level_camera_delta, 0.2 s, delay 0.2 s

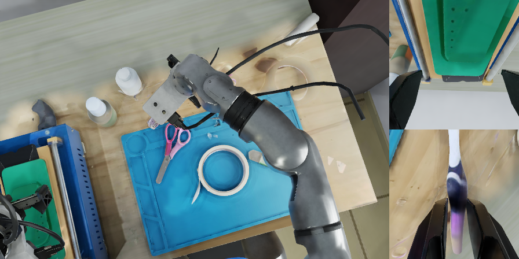R -30 733 231, -17 97 17, -73 -24 64, 17. L -274 600 3, -13 91 39, -94 1 -34, 79. Camera 760, 0 98 19, 100 0 0

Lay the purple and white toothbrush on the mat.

R502472490500501502483 L500500500500500500501
